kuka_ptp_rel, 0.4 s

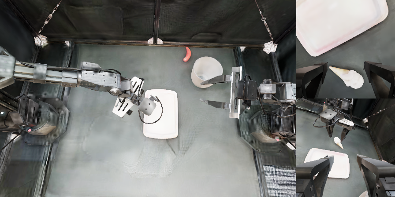R joints -10 -45 56 -4 11 -17, 60 -152 243, 17 90 -41, 94 -3 33, 43. L joints 9 5 23 1 48 37, 67 80 86, 4 -22 -97, -87 48 -15, 60. Camera -171 26 769, 36 0 -93, 3 -100 1

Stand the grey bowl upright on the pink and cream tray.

R: PTP_REL {A1 -9.15, A2 11.09, A3 -11.80, A4 0.75, A5 23.53, A6 -11.28}
R: GRIP(41.9)
L: PTP_REL {A1 0.48, A2 -4.24, A3 3.50, A4 3.36, A5 -0.75, A6 -25.80}
L: GRIP(61.0)
